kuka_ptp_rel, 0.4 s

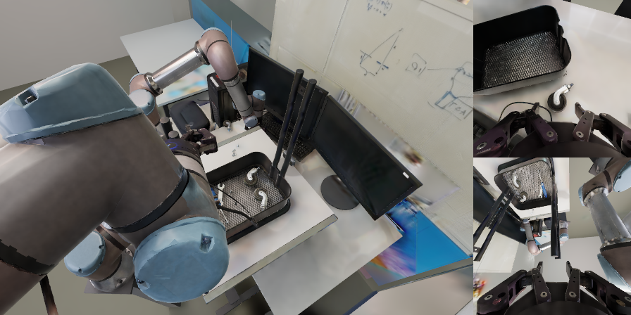R joints 56 -92 60 -2 -57 -159, 313 -197 590, -27 85 -46, -95 -30 0, 55. L joints 107 -25 95 -153 -104 -44, 549 555 -293, -3 -26 -96, -88 46 -10, 80. Camera 438 -502 941, -1 58 -81, 100 2 0

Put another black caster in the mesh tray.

R: GRIP(54.8)
L: PTP_REL {A1 -0.73, A2 6.96, A3 -2.75, A4 -4.36, A5 -0.08, A6 -0.77}
